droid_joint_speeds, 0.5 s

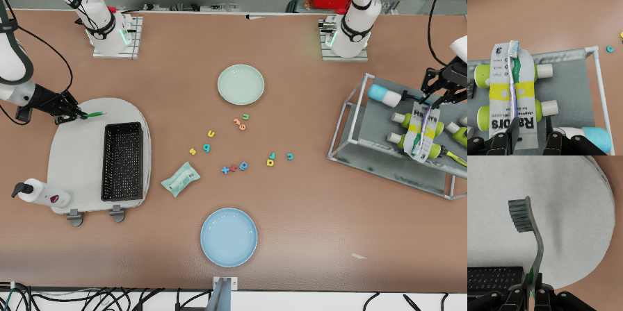R joints -7 1 -8 -145 41 129 42, 415 -525 118, -1 52 -86, -100 -4 -1, 10. L joints -7 -23 18 -138 -2 126 37, 469 590 324, 21 -13 -97, -45 -89 2, 35. Camera 882 21 1035, -33 0 -95, 0 100 1

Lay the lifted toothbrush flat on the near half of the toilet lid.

[-0.03, 0.09, -0.02, 0.03, 0.02, 0.00, -0.07, 1.00, 0.03, 0.02, 0.04, 0.03, 0.01, -0.01, 0.02, 0.61]
